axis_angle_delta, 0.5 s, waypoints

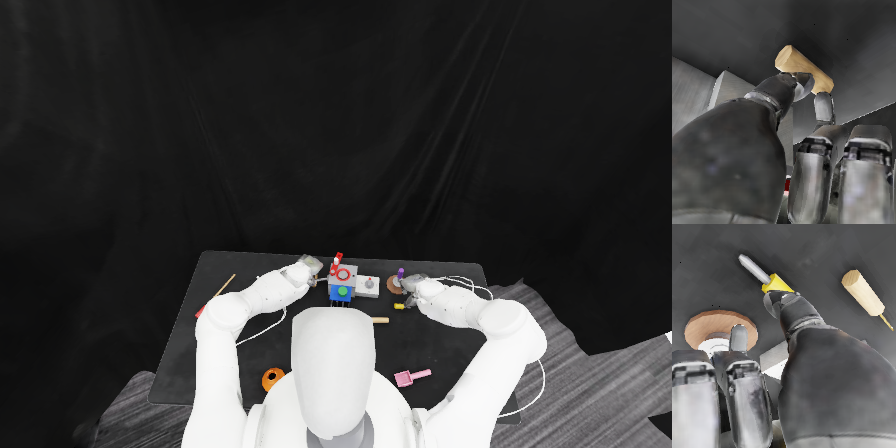R 516 -266 48, 3 10 -99, -100 5 -2, 30, tips -34 -74 201, -33 -112 199, -19 -75 100, -1 -79 94, 18 -86 82. L 614 80 34, 18 -1 -98, 98 -11 18, 10, tips -39 85 193, -39 103 193, -27 76 99, -7 78 93, 13 87 85. Camera -89 -5 1209, 64 0 -77, 1 -100 0

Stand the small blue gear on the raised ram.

right position: 6.0 -9.0 0.0; rotation: 0.85 -0.08 -0.52 22.7; gripper: 3.6; thumb: -0.1 0.2 0.1; index: -0.1 -0.2 0.1
left position: 0.0 0.0 0.0; rotation: -0.56 0.76 -0.32 0.5; gripper: 0.9; thumb: 0.0 0.0 0.0; index: 0.0 0.0 0.0
